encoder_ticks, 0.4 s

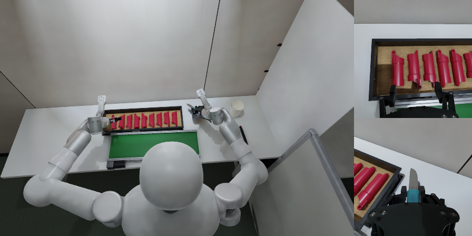R joints 53 39 -48 -80 61 49 0, 641 -179 124, 68 35 -64, 46 -89 0, 23. L joints -90 70 93 -96 -125 38 36, 557 332 162, 62 -8 -78, 3 -99 13, 69. Camera -149 -12 1237, 54 -4 -84, -5 -100 1
2655,2496,1497,1136,2739,2601,2044,23,1024,2840,3104,951,623,2485,2463,69

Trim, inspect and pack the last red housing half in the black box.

2654,2492,1493,1144,2734,2594,2047,0,1022,2839,3104,951,621,2484,2464,70
